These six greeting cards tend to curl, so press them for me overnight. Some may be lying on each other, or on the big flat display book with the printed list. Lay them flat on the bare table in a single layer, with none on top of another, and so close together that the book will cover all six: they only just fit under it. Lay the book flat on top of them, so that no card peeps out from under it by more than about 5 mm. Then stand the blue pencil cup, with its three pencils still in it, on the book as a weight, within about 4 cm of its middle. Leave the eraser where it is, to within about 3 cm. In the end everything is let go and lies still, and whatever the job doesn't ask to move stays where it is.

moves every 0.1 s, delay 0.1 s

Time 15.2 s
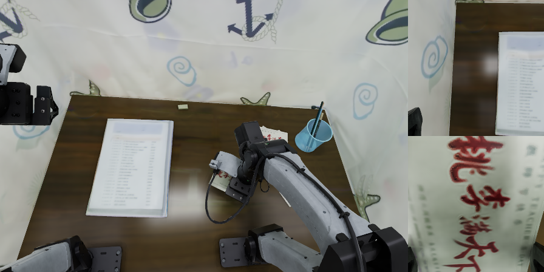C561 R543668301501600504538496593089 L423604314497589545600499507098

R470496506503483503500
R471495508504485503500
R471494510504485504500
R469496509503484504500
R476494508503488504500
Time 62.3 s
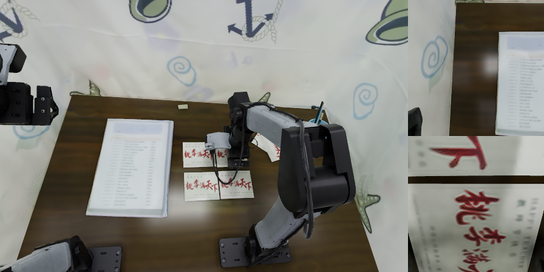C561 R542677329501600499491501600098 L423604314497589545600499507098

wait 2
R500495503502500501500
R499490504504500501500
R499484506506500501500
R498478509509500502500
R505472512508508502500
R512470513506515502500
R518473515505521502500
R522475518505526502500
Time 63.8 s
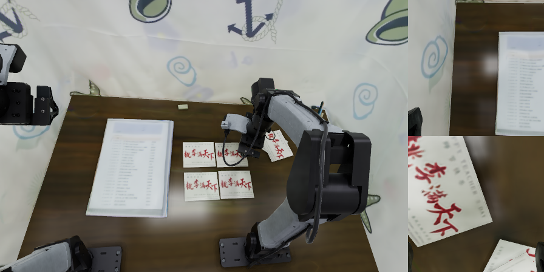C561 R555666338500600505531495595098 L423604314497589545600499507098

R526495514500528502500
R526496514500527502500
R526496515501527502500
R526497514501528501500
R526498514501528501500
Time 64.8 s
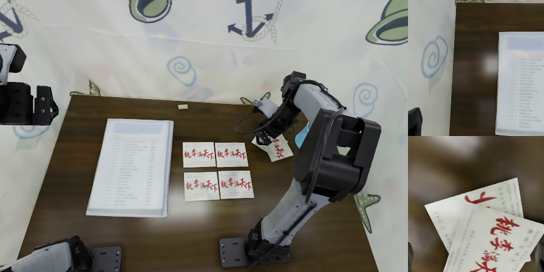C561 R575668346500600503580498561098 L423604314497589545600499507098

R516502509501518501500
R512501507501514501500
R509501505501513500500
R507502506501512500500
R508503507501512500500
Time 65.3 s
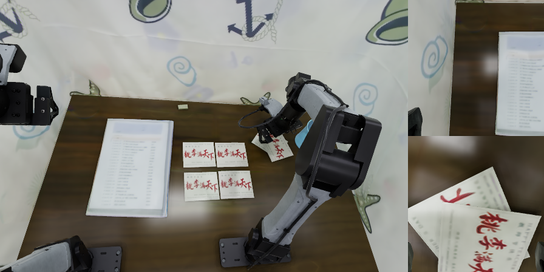C561 R579671347499600502587500549098 L423604314497589545600499507098

R509504507502512500500
R509503508502512500500
R509503507502512500500
R507501506502509500500
R506499506502507500500
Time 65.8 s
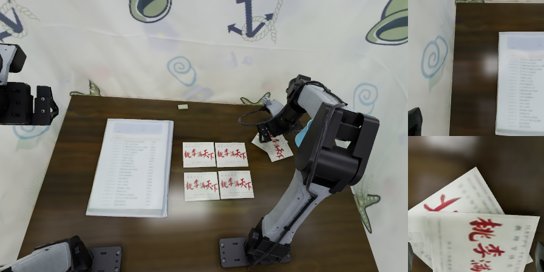C561 R581674348499600501592501539098 L423604314497589545600499507098

R504497505502505500500
R504497505502504500500
R504496505502504499500
R504496505502503499500
R503497504502503499500
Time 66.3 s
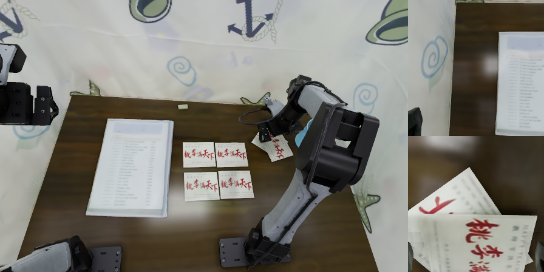C561 R581674348499600501593501537098 L423604314497589545600499507098

R503498503
R502499501
hold
hold
hold
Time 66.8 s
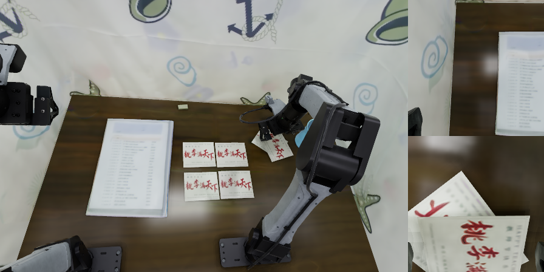C561 R582673349499600503594500534098 L423604314497589545600499507098

R500503499499500500500
R500506498
R500509497497500501500
R500509496497500501500
R500511495496500501500
R499510495496499501500
R498511495496499501500
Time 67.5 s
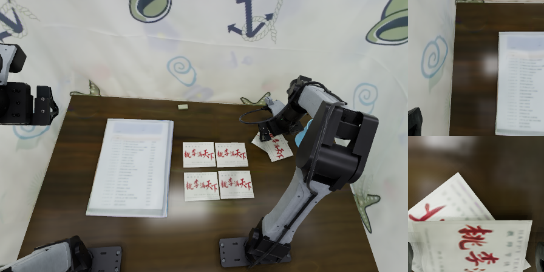C561 R582675349499600501594501534098 L423604314497589545600499507098

R499509495496499501500
R499506496
R499503497
R499503497
R499503496
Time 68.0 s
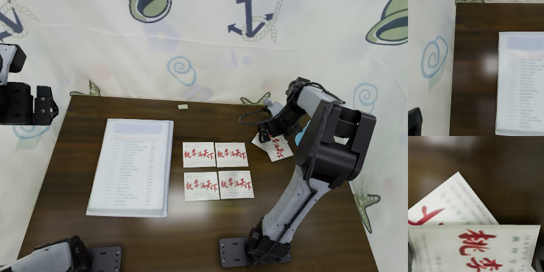C561 R582677348498600499594502534098 L423604314497589545600499507098

R499503497
R499503497
R499503498
R499503498
R499503498
R499502498
R499502498
R499502498
R499502498
R499502498
R500502498
R499502498
R499502498500500500485
R500502498500500500485
R500502497499500500492
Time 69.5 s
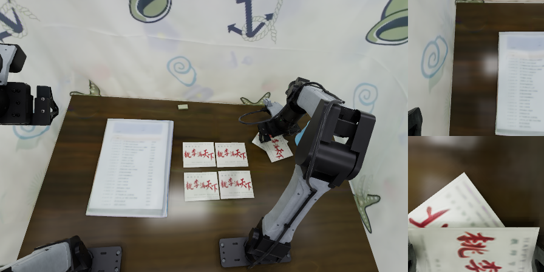C561 R581677348497600499594503534089 L423604314497589545600499507098

R500502497499500499494
R500502498499500499494
R500502498499500499494
R501497499501501499504
R502493500502501499500
R502486502504501498500
R502480504506500498500
R488474504506493498500
R475467506506486498500
R477467508507487498500
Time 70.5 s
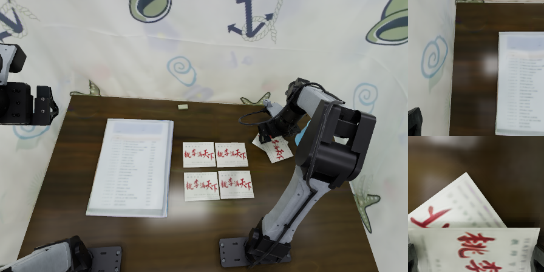C561 R580677347498600498593503537089 L423604314497589545600499507098

R469467511508484499500
R464468510508482499500
R469471509507485500500
R466472509507484500500
R464472509507483500500
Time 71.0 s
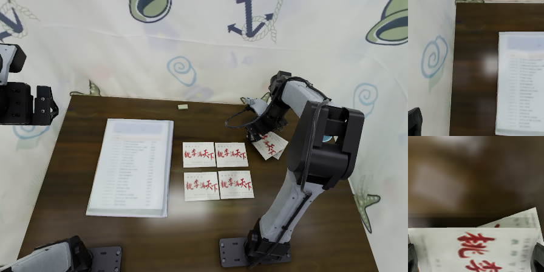C561 R568673348499600497583502556089 L423604314497589545600499507098

R469473510508485500500
R465472511509484501500
R462471511509482501500
R467472511509485501500
R464472512508484501500
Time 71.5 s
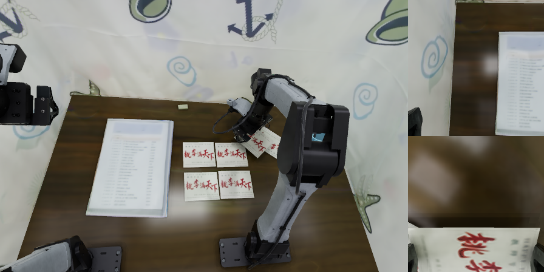C561 R555673348500600496569503572089 L423604314497589545600499507098

R462471513509483502500
R467471515509485502500
R463474515509484502500
R460476515508482502500
R465478514507485502500
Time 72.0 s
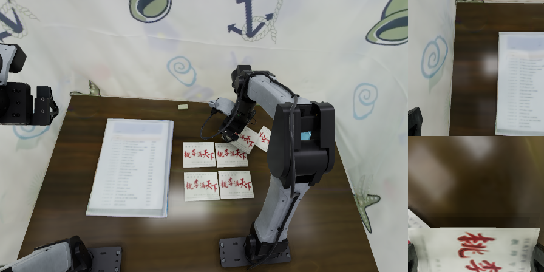C561 R542671349501600498552501585089 L423604314497589545600499507098

R462482513506484502500
R460486512505483502500
R465487511505485502500
R461488510505484503500
R458488511505482503500
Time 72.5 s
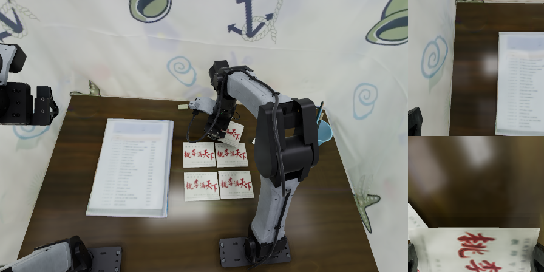C561 R528670350501600499531500595089 L423604314497589545600499507098

R464487511505485503500
R463489509504484503500
R465489509504485503500
R464489510504485503500
R471488508504489503500
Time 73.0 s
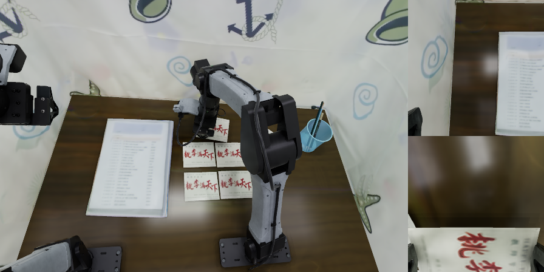C561 R516672352502600499511501599089 L423604314497589545600499507098

R476489508505491503500
R479491509505492504500
R479492508504492503500
R479492510504493504500
R480490510505493504500
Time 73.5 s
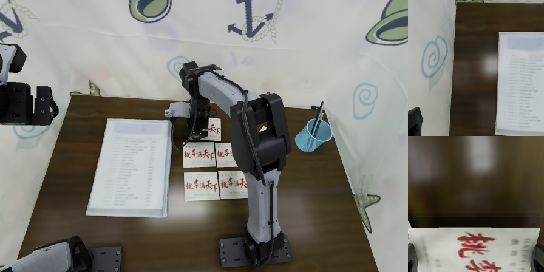C561 R511674351502600498501502600089 L423604314497589545600499507098

R481489510505494504500
R480489510505494504500
R480489511505494504500
R482488510505495504500
R484486510506497505500
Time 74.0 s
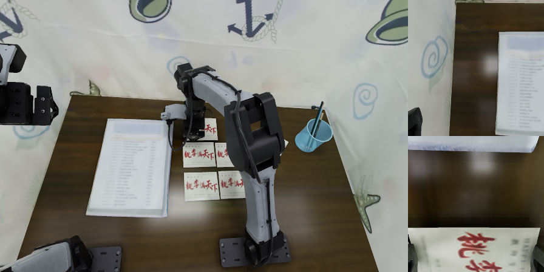C561 R508676351503600497494503600089 L423604314497589545600499507098

R486485510506498505500
R487485510505499504500
R488485508504499504500
R488485508505499504500
R490487506504499504500
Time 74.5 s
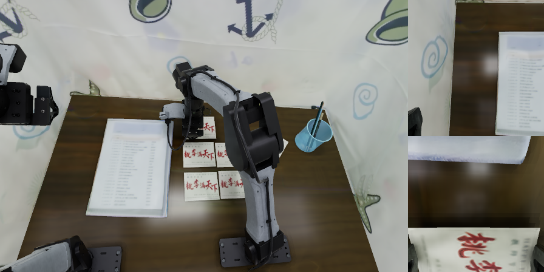C561 R507676352502600500493500600089 L423604314497589545600499507098

R493489504503499503500
R495490504502500503500
R496491503502500502500
R498493502
R499494501
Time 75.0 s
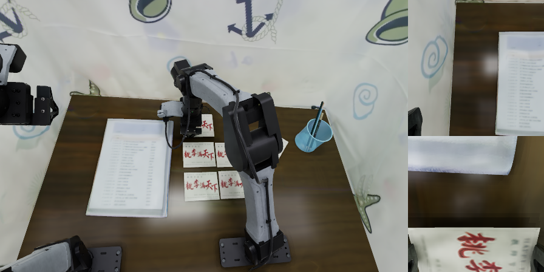C561 R505674354500600501492499600089 L423604314497589545600499507098

R499494501
R499495501
R499495501
R500496500
hold
hold
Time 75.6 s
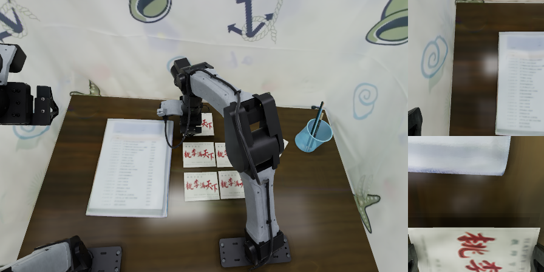C561 R505673354499600503492497600089 L423604314497589545600499507098

hold
R501502499
R501502499
R501502499
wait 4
R501505498499501500500
R501508498498501499500
R501511497497501499500
R501514497497502499500
R501514497497502499500
R501517496496502498500
R501519496496502498500
R501519496496502498500
R502519496496502498500
R502519496496502498500
R502519496496502498500
R502519496496502498500
R502519496496502498500
R502517496496502498500
R502511496497501499500
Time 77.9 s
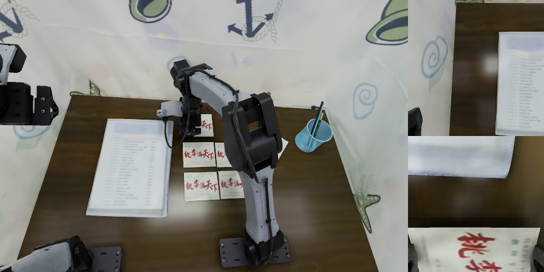C561 R505675354500600501493499600089 L423604314497589545600499507098

R501505498
R500501499
hold
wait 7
R501500500500500500514
R501500500500500500510
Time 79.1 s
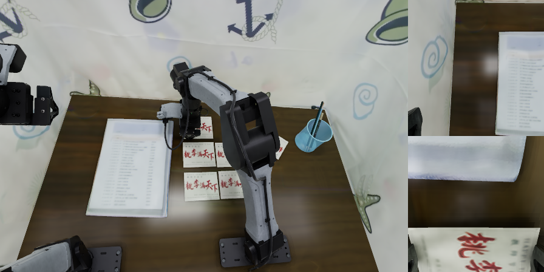C561 R505677353500600499493501600090 L423604314497589545600499507098

R501500499500500500507
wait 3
R500495501501500500500
R499490502502500501500
R498484504504500502500
R497478505506500503500
R512473503505504502500
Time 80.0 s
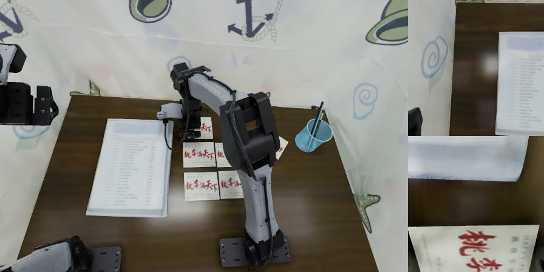C561 R505677353500600499493501600098 L423604314497589545600499507098

R525468502505507502500
R535464503506510502500
R528469506506509502500
R530475505505509502500
R534480502504510501500
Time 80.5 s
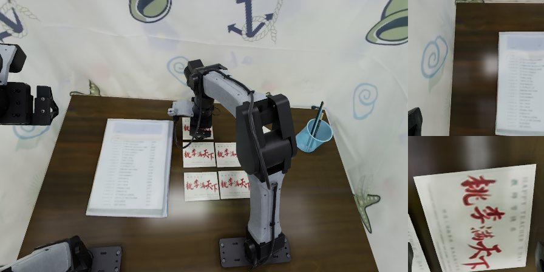C561 R515672351500600500502500600098 L423604314497589545600499507098

R540480500504511501500
R530479505506509502500
R530479505506508502500
R534482503505509501500
R540483501505510501500
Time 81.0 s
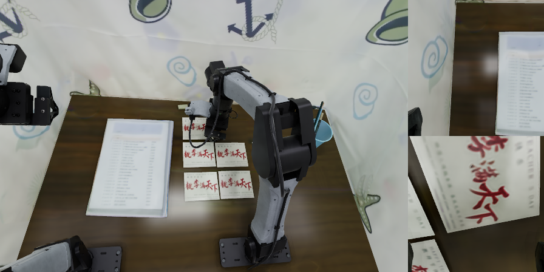C561 R528670349500600499514501599098 L423604314497589545600499507098

R531483504506508501500
R530483503506507501500
R534485503505507500500
R540486501505509500500
R532486503505506500500
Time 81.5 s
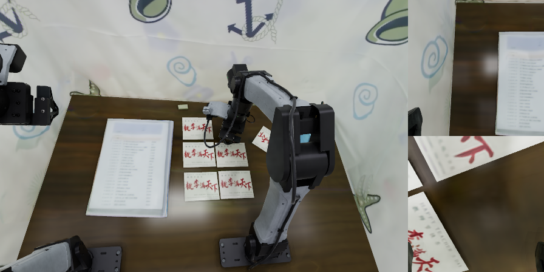C561 R542669347500600499527501596098 L423604314497589545600499507098

R531486503505506500500
R535487502505506500500
R541488501505508499500
R532488502506506499500
R531489503506505499500
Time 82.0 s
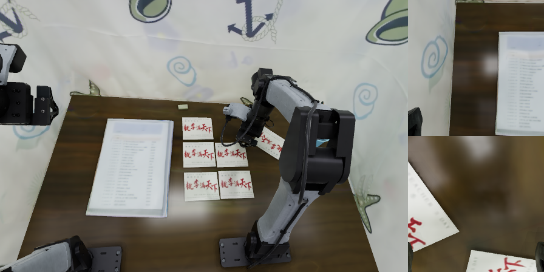C561 R557670346500600499540501592098 L423604314497589545600499507098

R536491502505506499500
R540492501505507499500
R533491502505506499500
R525494502504504499500
R520496503504503499500
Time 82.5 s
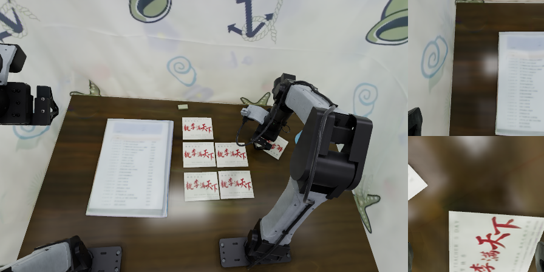C561 R570671344500600500550500587098 L423604314497589545600499507098

R518499502504503499500
R518501501503503499500
R515500501502503499500
R513500501502502499500
R511501502
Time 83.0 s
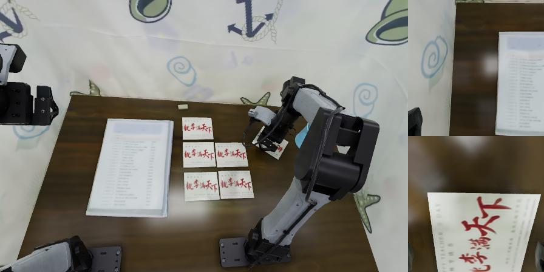C561 R575672344500600502554498584098 L423604314497589545600499507098

R511502501501502499500
R511503501
R511504500
R509503500
R506502500
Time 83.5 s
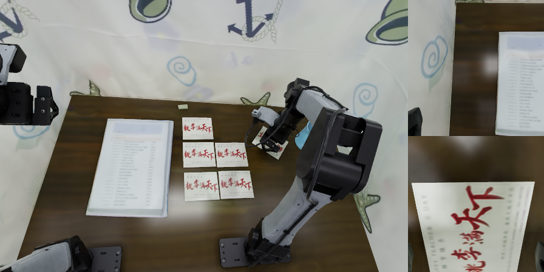C561 R578673344500600503556498583098 L423604314497589545600499507098

R505501501
R504501501
R504501501
R504500501
R504500500
R503500500
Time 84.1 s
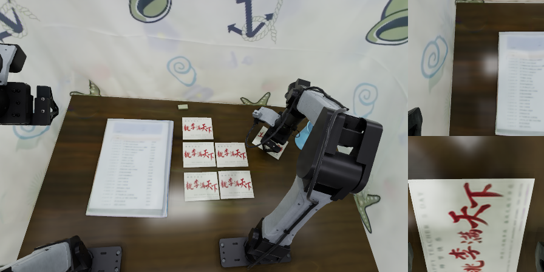C561 R579674344501600503556497583098 L423604314497589545600499507098

R502500501
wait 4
R500503499499501500500
R500506498
R500509498497501500500
R499508497497501500500
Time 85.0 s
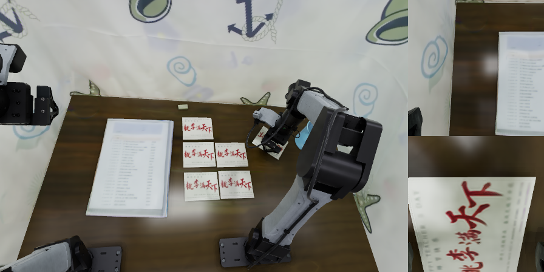C561 R580675344501600502556498583098 L423604314497589545600499507098

R499508497497501501500
R499506497
R498507497497501501500
R498506497
R499505497
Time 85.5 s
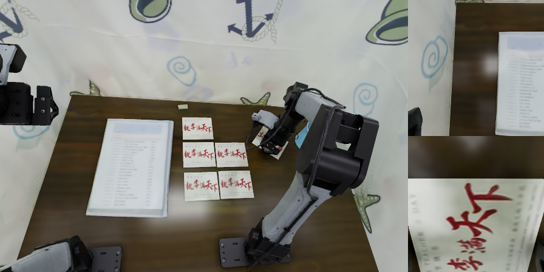C561 R580677343500600500556500583098 L423604314497589545600499507098

R499505497
R499504497
R498504497
R499505497
R499505497
R499505498
R499505497
R498504497498501501485
R499504497498501501485
R499504498498501500492
R499504499499501500494
R499504499499501500494
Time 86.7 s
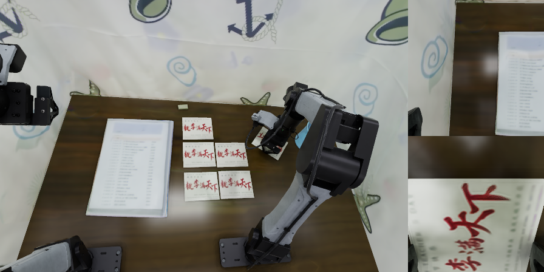C561 R579678343500600499556501583089 L423604314497589545600499507098

R499504499499501501494
R499499500500501500504
R500495502502501500500
R500489504504501499500
R501482505506501499500
R487472509505493499500
R472462513505485499500
R462459519506480499500
R457461527509478498500
R465467523509481499500
R465473520508482499500
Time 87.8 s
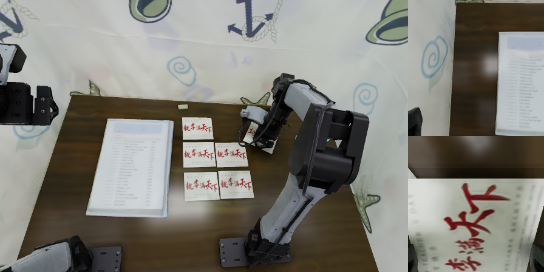C561 R568672346500600498540502592089 L423604314497589545600499507098

R462476519507481499500
R464479518506482500500
R463485517505482500500
R465491516503483500500
R465495514502483500500
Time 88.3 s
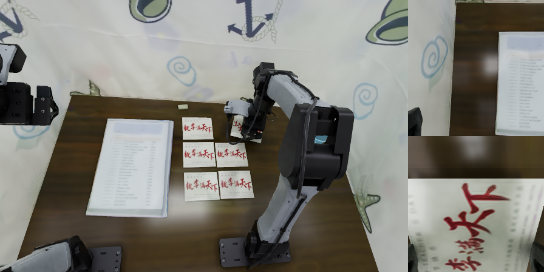C561 R555668352501600502519498598089 L423604314497589545600499507098

R474495511502487500500
R481496509502489500500
R484498509503490500500
R483500509503490500500
R484499508503491500500
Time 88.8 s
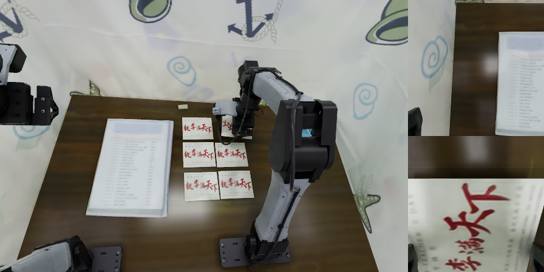C561 R546671354501600501504499600089 L423604314497589545600499507098

R486498509503492501500
R488497509503493501500
R487497510503493501500
R486496510504493501500
R486495510504493501500
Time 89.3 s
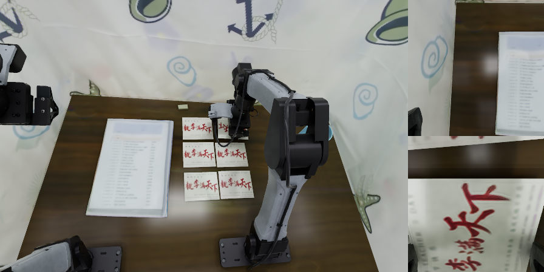C561 R544674354501600500498500600089 L423604314497589545600499507098

R488493509504494501500
R491493508503496501500
R492492509504497501500
R492491509504497501500
R493490508504497501500
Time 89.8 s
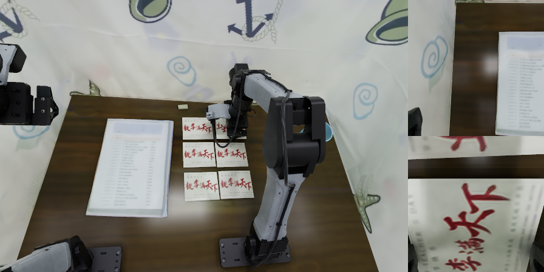C561 R543675354501600500494500600089 L423604314497589545600499507098

R493491508504498501500
R494492507503498501500
R496493505
R498495503
R499497500
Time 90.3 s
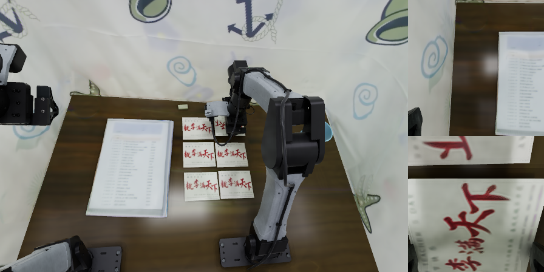C561 R541674357501600503492497600089 L423604314497589545600499507098

R499498499
R499498499
R499498499
R499498499
R499498499
R499498500
R500498500
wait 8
R500502500
R501504499499500500500
R501507497497500499500
R501509497497500499500
R501511498497500499500
R502514497496500499500
R502514497496500499500
R501514497496500499500
R502514496496500499500
R502514496496500499500
R502514496496500499500
R502514496496500499500
R501513496496500499500
R501510497
R501504499
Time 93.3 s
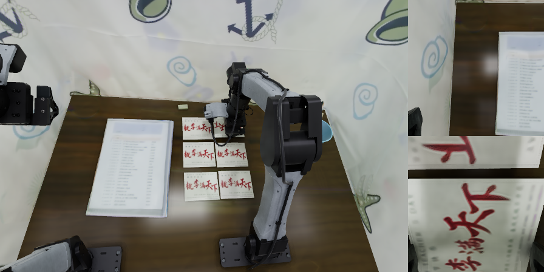C561 R541677356501600500492500600089 L423604314497589545600499507098

hold
hold
hold
R501500500500500500514 L502509501499501499460
R501500500500500500511 L504518501497501497460
R500496502501500500507 L506526501496502496463
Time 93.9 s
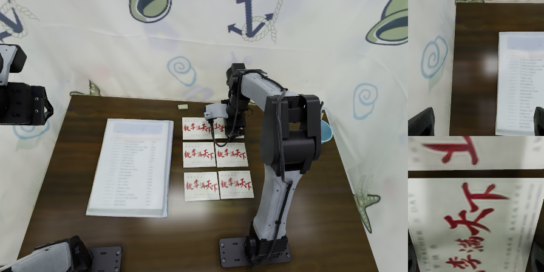C561 R541677356501600499492501600095 L423605314497589545600499507069

R500491503503500500500 L508527501496502495481
R500485505505500501500 L509526501496503494491
R500479506506501501500 L510525501497503494500
R491474499505508503500 L510525502497503494500
R482469493504516504500 L510526501497503494500
